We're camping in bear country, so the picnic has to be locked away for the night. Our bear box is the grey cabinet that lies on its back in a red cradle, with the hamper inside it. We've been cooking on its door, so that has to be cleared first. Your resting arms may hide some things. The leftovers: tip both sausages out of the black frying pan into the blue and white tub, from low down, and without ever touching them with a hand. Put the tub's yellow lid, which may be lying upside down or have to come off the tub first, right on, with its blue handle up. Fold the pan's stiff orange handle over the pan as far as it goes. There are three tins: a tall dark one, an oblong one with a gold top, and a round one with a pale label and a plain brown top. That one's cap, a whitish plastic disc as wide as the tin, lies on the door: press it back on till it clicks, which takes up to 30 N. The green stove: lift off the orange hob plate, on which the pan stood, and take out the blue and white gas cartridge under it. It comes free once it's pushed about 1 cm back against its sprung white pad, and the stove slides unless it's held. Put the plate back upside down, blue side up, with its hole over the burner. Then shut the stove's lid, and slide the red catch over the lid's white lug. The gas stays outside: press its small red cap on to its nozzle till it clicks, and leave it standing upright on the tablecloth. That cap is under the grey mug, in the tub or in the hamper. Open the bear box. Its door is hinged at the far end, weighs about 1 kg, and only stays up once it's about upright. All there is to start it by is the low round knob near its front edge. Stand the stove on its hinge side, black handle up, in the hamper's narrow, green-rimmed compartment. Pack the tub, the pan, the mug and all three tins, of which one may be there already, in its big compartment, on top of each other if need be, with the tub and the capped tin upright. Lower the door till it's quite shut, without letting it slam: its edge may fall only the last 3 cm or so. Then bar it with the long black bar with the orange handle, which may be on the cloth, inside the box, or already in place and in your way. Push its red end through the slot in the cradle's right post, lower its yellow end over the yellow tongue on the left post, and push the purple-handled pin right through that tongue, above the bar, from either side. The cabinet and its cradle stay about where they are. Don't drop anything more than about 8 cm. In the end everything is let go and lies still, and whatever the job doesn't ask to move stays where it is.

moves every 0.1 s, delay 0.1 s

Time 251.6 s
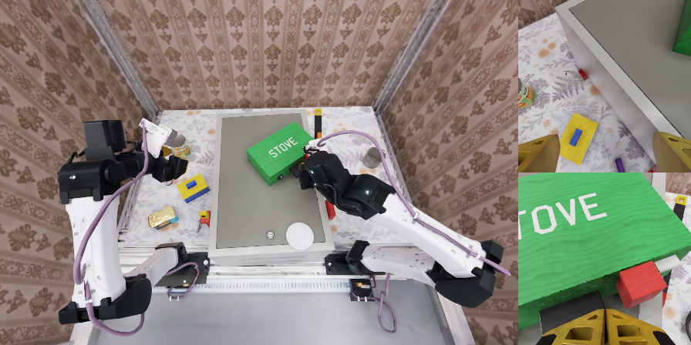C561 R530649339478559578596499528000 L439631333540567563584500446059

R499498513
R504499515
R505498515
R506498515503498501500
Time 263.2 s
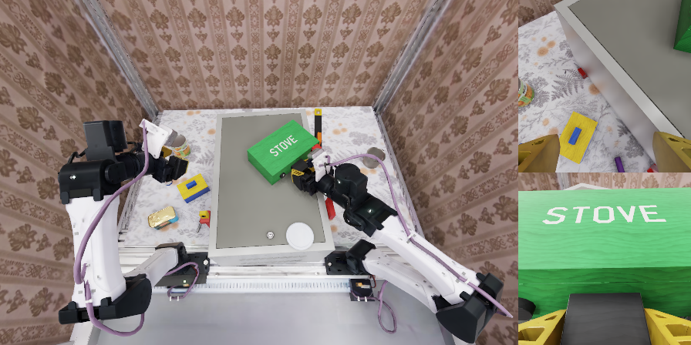C561 R525654340440532573577500564046 L439631333540567562584500446059

R497482504482500486490
R497480504480500485490
R497479504480500484490
R497479503479500484490
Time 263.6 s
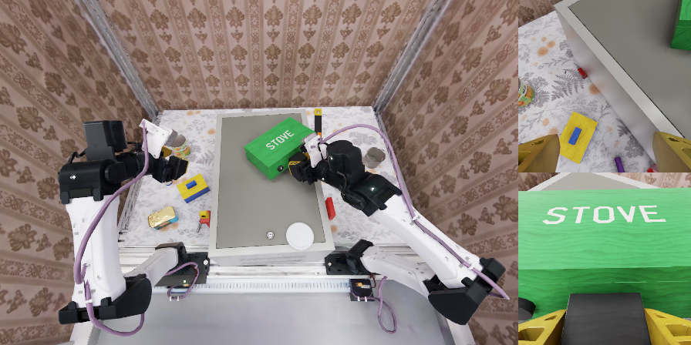C561 R523647343446552566577500563046 L439631333540567562584500446059

R497480503480500484490
R497481503481500484490
R500474501487498487490
R503468498493496490490
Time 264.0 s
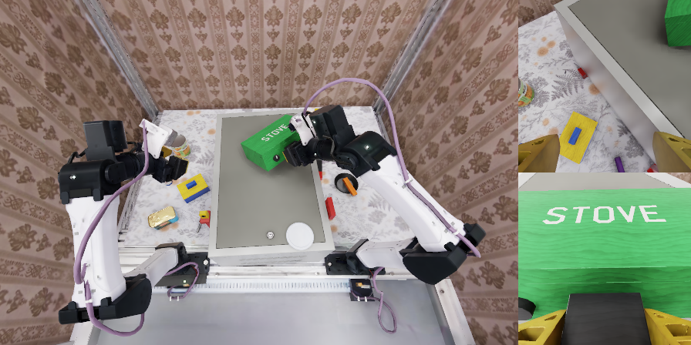C561 R519639348456572553577500563046 L439631333540567562584500446059

R523465495503493492490
R541464496511491492490
R550470497514491492490
R550467497516490493490
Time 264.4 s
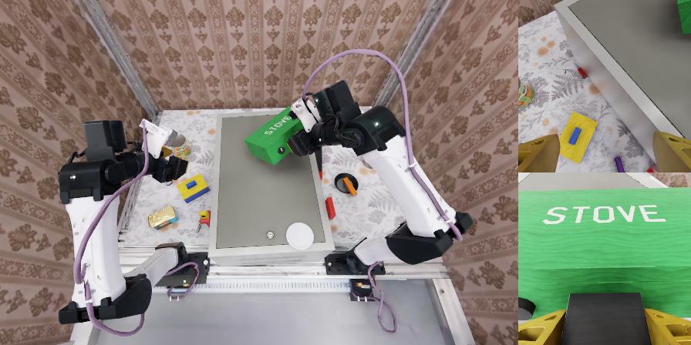C561 R525631350462577552574492567046 L439631333540567562584500446059

R539462493517488496490
R533458492518486498490
R532459493519485498490
R530462494518486498490
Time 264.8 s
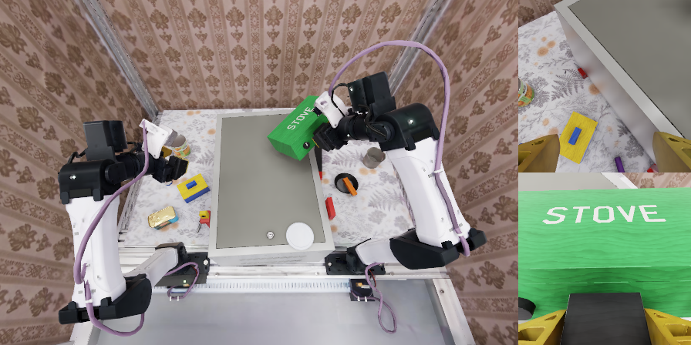C561 R541625352466574558569478569046 L439631333540567562584500446059

R531466492517486496490
R531469491516485495490
R529472490515485495490
R529478488513486493490
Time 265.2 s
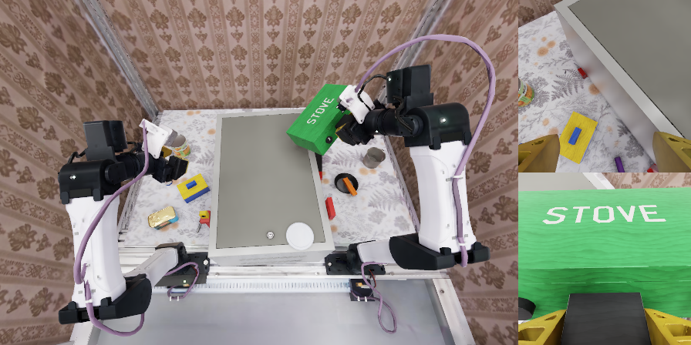C561 R555620353469571563563465570046 L439631333540567562584500446059

R528484487511486492490
R525488487509487492490
R525497486506488491490
R523503487504489490490
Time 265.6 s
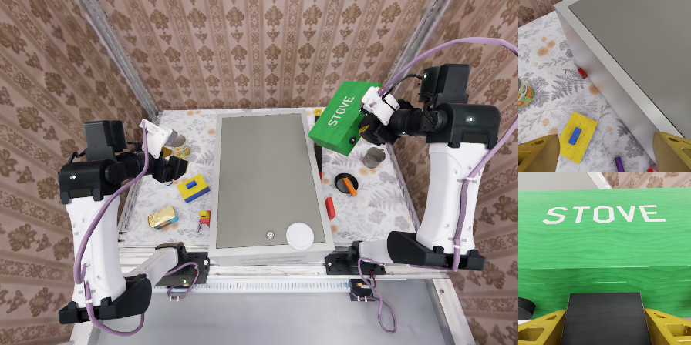C561 R569619352474571566555455570046 L439631333540567562584500446059

R521508487502490491490
R520516487499491491490
R519524487496492491490
R518525486496493492490
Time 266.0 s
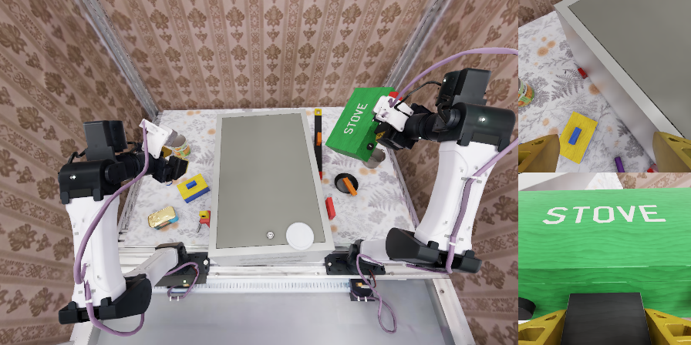C561 R581623351482575563546449573046 L439631333540567562584500446059

R520525485496494490490
R523525485496496489490
R522523486496496489490
R524523488496497488490
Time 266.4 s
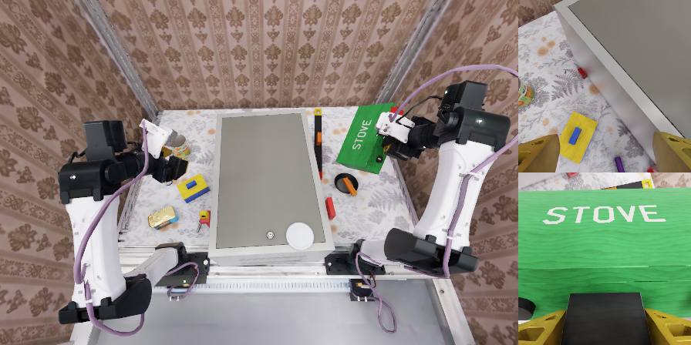C561 R589634347489583555538452579046 L439631333540567562584500446059

R527524490496497488490
R527523492497498488490
R528524492496498487490
R528525492494499487490
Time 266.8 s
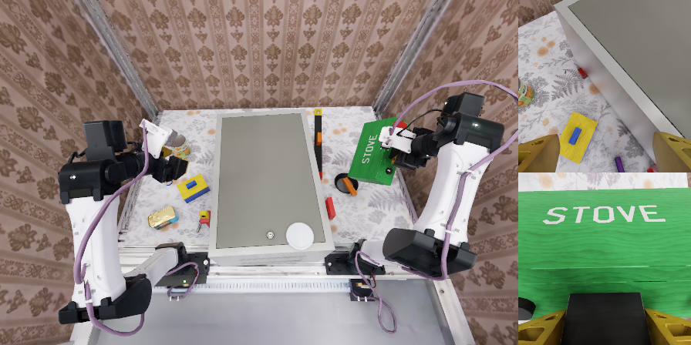C561 R598644344499589546531457585046 L439631333540567562584500446059

R524521492495499489490
R521522492492499489490
R519525492489498489490
R516529492485498489490
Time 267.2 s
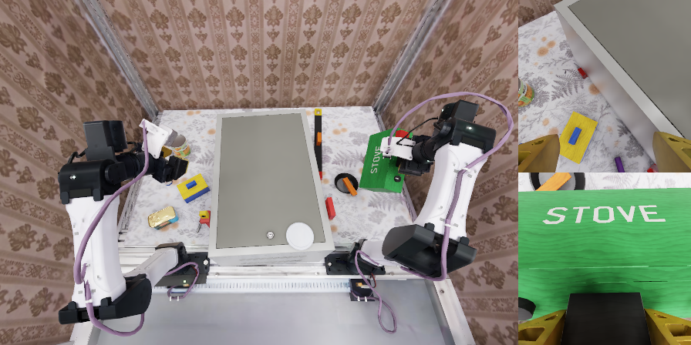C561 R606651342510592538525461589046 L439631333540567562584500446059

R513533492481498489490
R509535493479498490490
R507533491479498491490
R505524490484499494490
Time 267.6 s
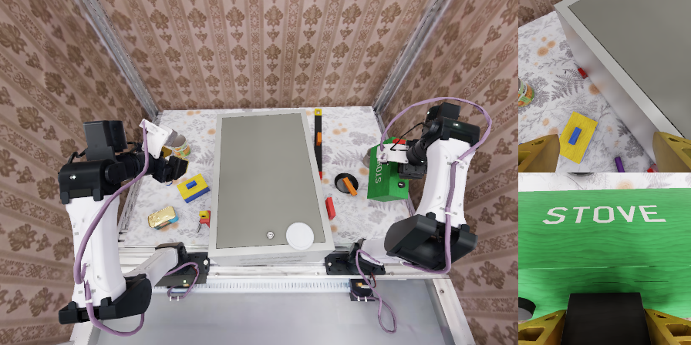C561 R609659341520595522518474595046 L439631333540567562584500446059

R505521489485500494490
R503519488486500495490
R502521487485499496490
R501521486486500497490
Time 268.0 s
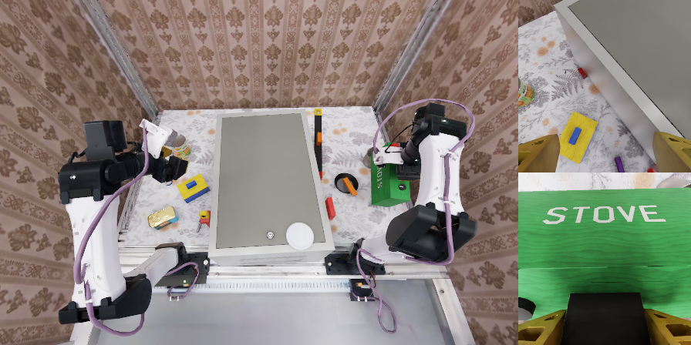C561 R611664341526596513514483597046 L439631333540567562584500446059

R501517486488501498490
R500516486488500499490
R500516486488500499490
R500518485487500499490
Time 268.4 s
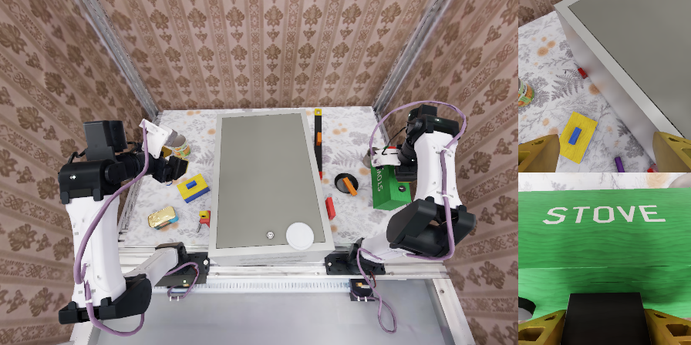C561 R612667341529595507513488598046 L439631333540567562584500446059

R500517484487500499490
R499514484489500499490
R499511485491501500490
R498509485491501500490
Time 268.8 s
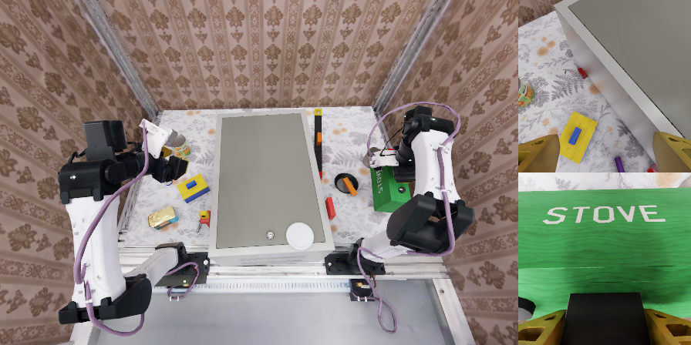C561 R612669341531595503512493599046 L439631333540567562584500446059

R498509485492501500490
R498509485492501500490
R498508486493501501490
R499504490495501501490
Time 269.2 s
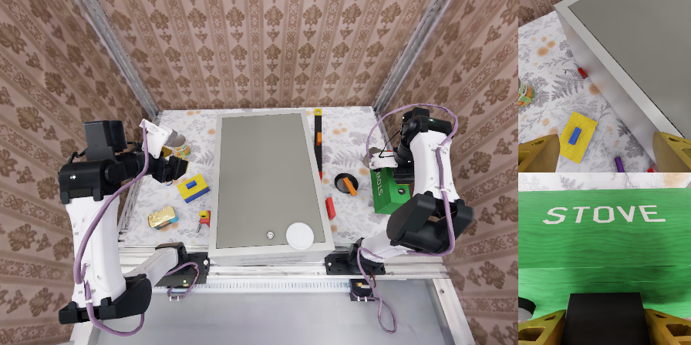C561 R612670340531595501512495599046 L439631333540567562584500446059

R499502492496501501490
R499502493496501501490
R499502494497501501490
R499501495
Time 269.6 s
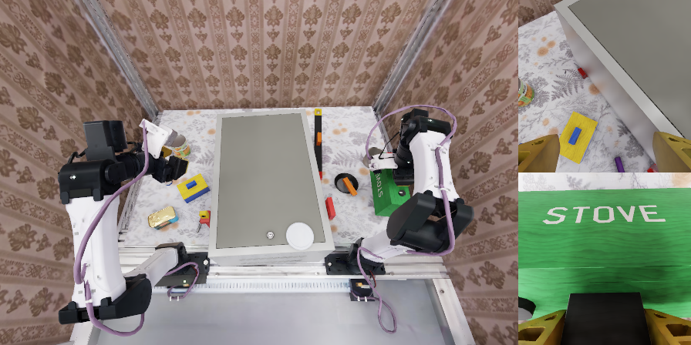C561 R612671338531595498512498599046 L439631333540567562584500446059

R499500497
hold
hold
hold
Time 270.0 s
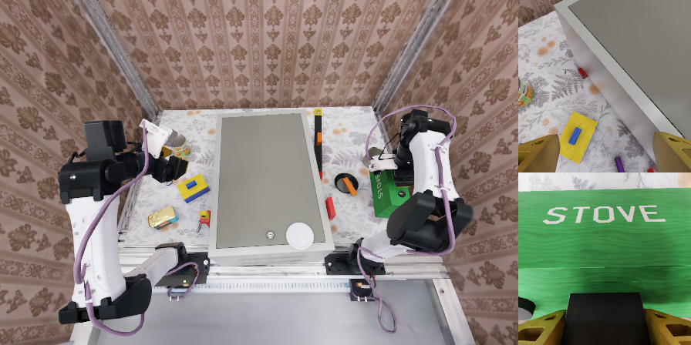C561 R612671338531595497512499599046 L439631333540567562584500446059

hold
hold
R500509500
R500516501502499500490
R501519502503499500490
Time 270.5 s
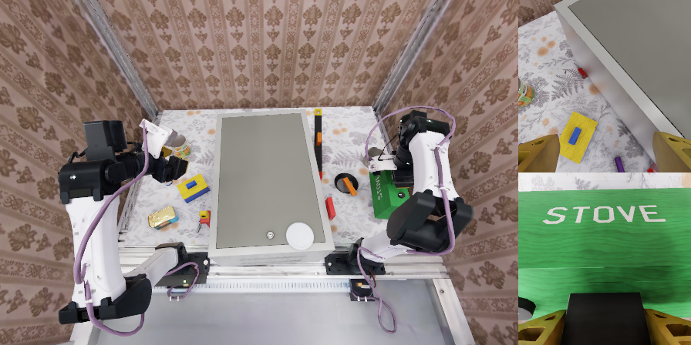C561 R611673336530595494513502599046 L439631333540567562584500446059

R502511508506499499490
R503505513509499498490
R503502513509499498490
R502502511508499498490
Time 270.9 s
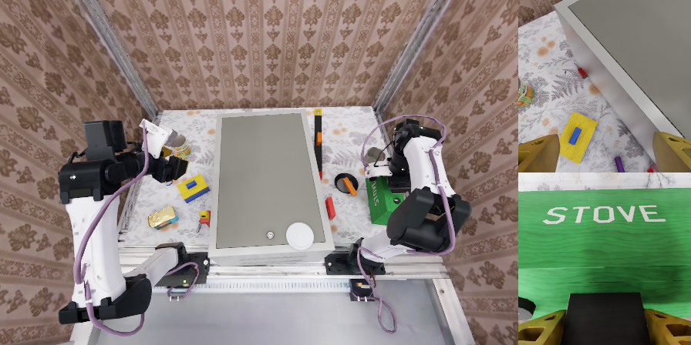C561 R611680335529595492513505599046 L439631333540567562584500446059

R502501510507499498490
R502501510507499499490
R502503509506499499490
R502504508505499499490
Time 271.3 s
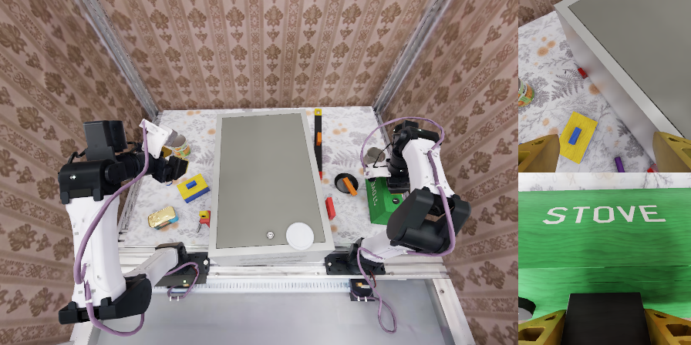C561 R611681336530595493513503599046 L439631333540567562584500446059

R501504508504499500490
R501503508504499500490
R501503508504499500490
R501503508504499500490
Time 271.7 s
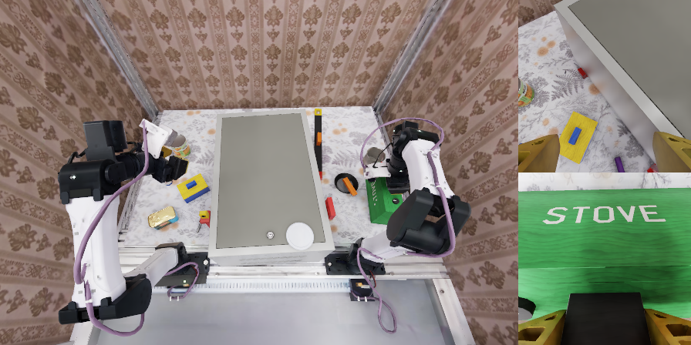C561 R611681336530595494513502599046 L439631333540567562584500446059

R501503508504499500490
R500503507503499500490
R500503506503499500490
R499502505
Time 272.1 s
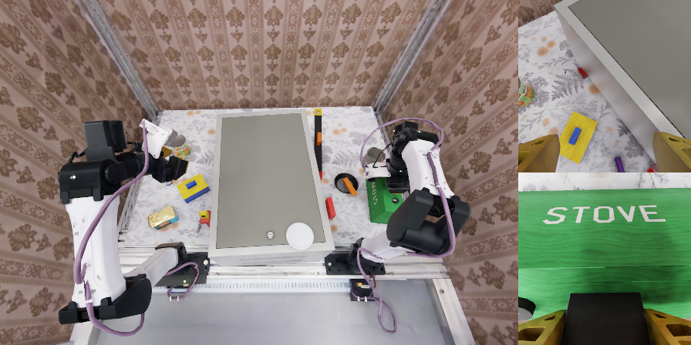C561 R612682336531595495513501599046 L439631333540567562584500446059

R499502503
R499501503
R499501503
R499501503
R499501503
R500501502
R500501502
R500501502
R500501502
R500501502
R500501502
R500501502
R500500502501499500521
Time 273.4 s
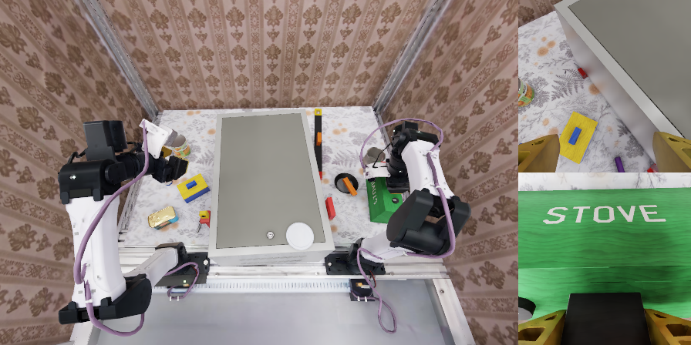C561 R612682337531595496513500599046 L439631333540567562584500446059

R500501502501499500521
R500500502501499501519
R499498497
R498497494497500501500
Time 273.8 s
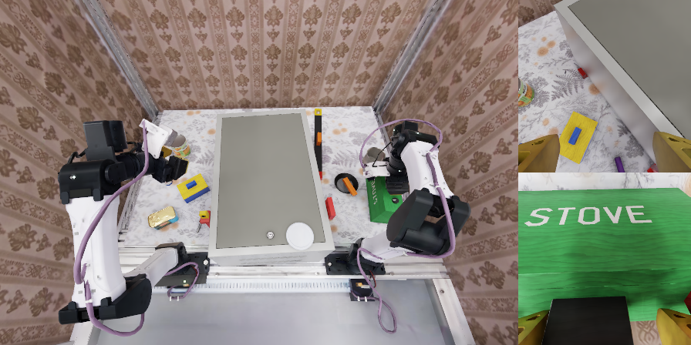C561 R612683339531595500512496599066 L439631333540567562584500446059

R498497494
R496491494496501501500 L511502494499499501500
R494486495495501502500 L522505487497498503500
R493480496496501501500 L532508481496501504506
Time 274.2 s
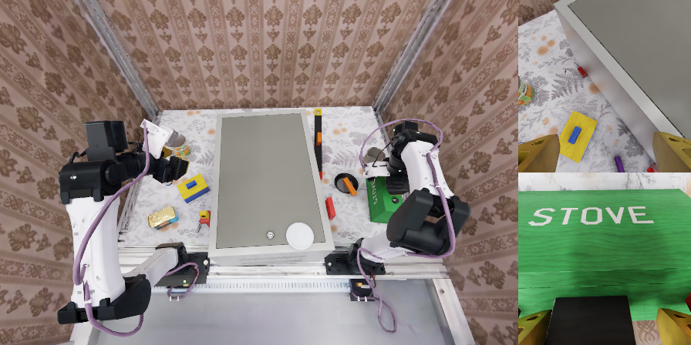C561 R612682339531595499511497599066 L441632331540568561583500445059

R492480495496502501500 L530508481496500504506
R490482494496502501500 L524509486496498504500
R491484494497502501500 L525511487496498504500
R492487494497502501500 L526511487496499505500
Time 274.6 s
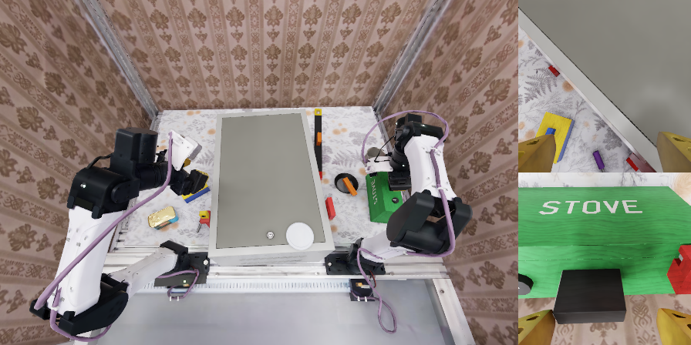C561 R611675339531595500511497599066 L455634323544572553576502435065

R493489494497502501500 L526511487497500504500
R494492494498502500500 L526511488497500505528
R495495495498502500500 L528513489496501506528
R496497495498502500500 L529513489496501506514
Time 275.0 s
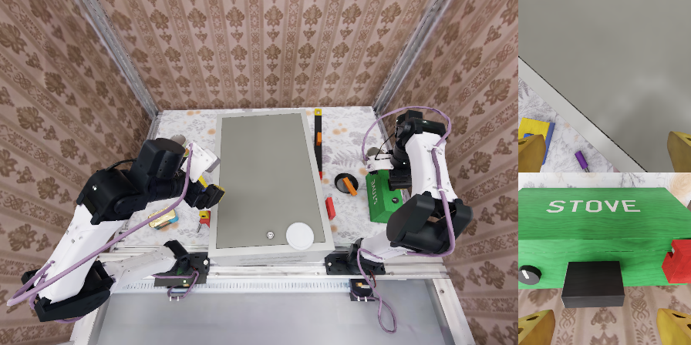C561 R610672339531595500510497599066 L466635315547575547569502428085

R497497496498502500500 L531513489496502506500
R498497496498503500500 L532511487496502506500
R498497496 L531508486497503505500
R498498497 L532504485498503504500
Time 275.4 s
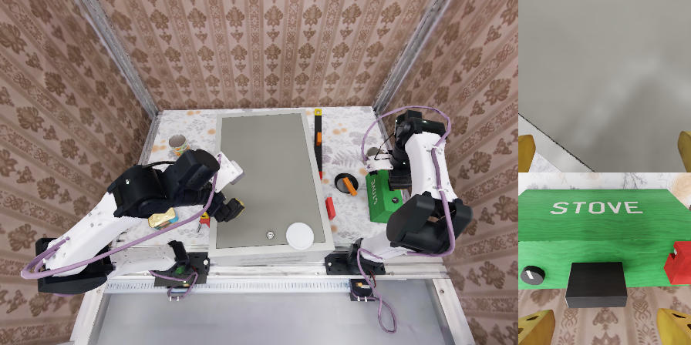C561 R609672338531595499511498599066 L478641309545581537561502421092

R499500498 L532503485498503504500
L533504485498504505500
L534506485497504506500
L534506483497505506500
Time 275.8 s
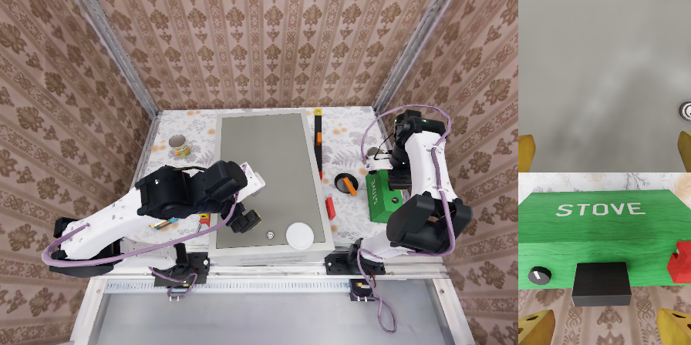C561 R608671338530595497513499599066 L489643302545584530553502415092

L533506483498505506500
L532507481498506507500
L533508480497506507500
L532508481497506507500
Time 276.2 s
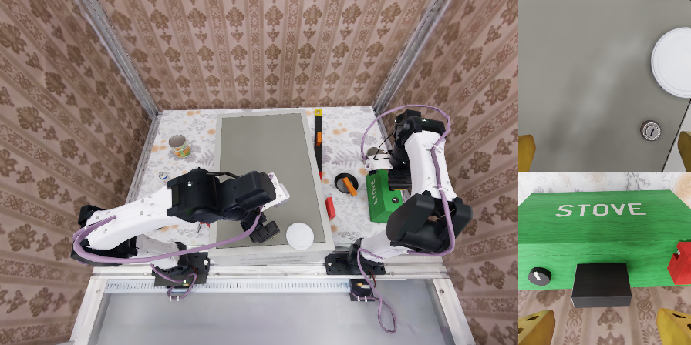C561 R608672338530595497513499599066 L501645296544587523545501411092

L531510480497506507500
L528509480496506507500
L524509481496506507500
L520508483497505506500
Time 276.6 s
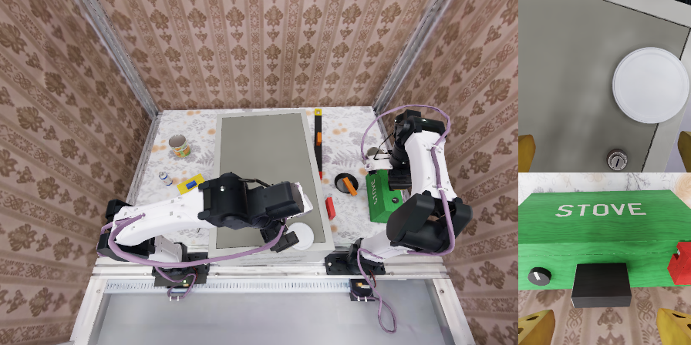C561 R608672338530595497513499599066 L512647291541589518538501408092

L512508486497504506500
L509507487498503505500
L508507489498503505500
L509507489498503505500
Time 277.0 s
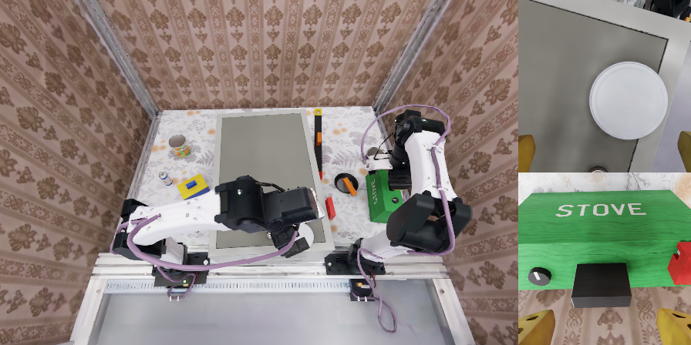C561 R608672338530595497513499599066 L518648288540590515535501406092

L508508490498503505500
L507508490498503505500
L506508490498503505500
L507507490498503505500
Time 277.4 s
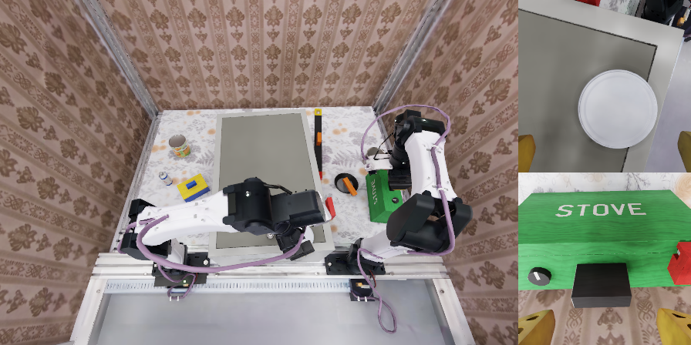C561 R608672338530595497513499599066 L520648286540591514533500406092

L506508491499502505500
L503508492499502505500
L500507493499502505500
L499506495499501504500
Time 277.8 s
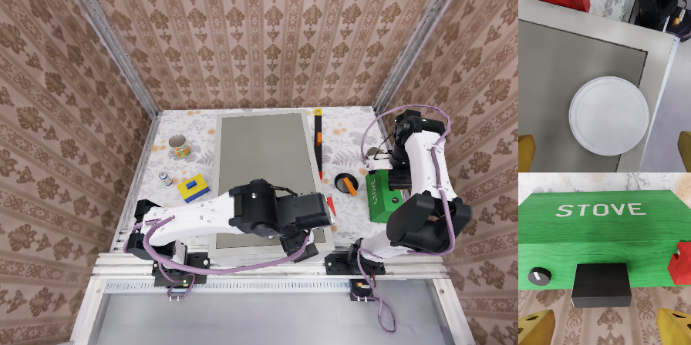C561 R608672338530595497513499599066 L522649285539591513531500405092

L499506495499501504500
L499507495499501504500
L500506496499501503500
L500504497
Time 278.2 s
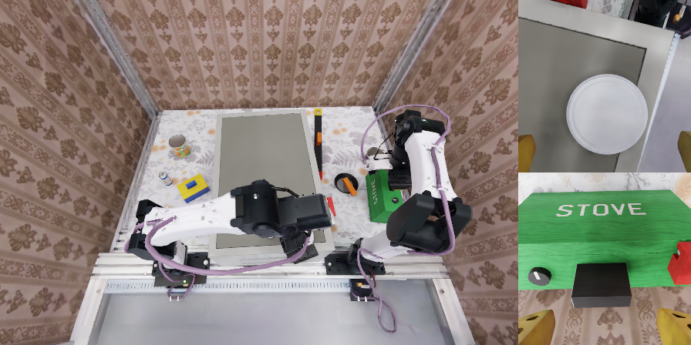C561 R608672338530595497513499599066 L522650284538592512531500405092

L499501498
hold
hold
hold
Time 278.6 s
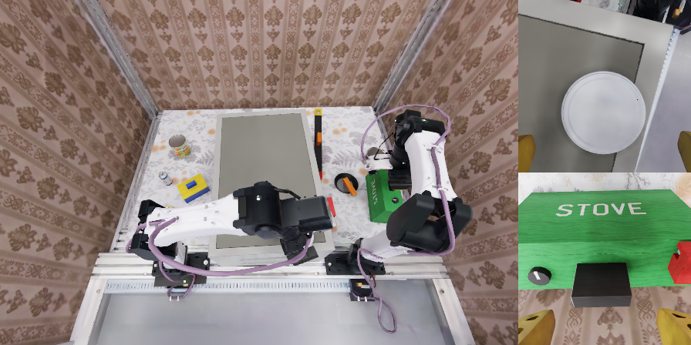C561 R608672338530595497513499599066 L522650283536593511530500405092

hold
L502504501
L503509502500500498500
L504516503
L506518503
L507507504501499495500
L509499504501499493500
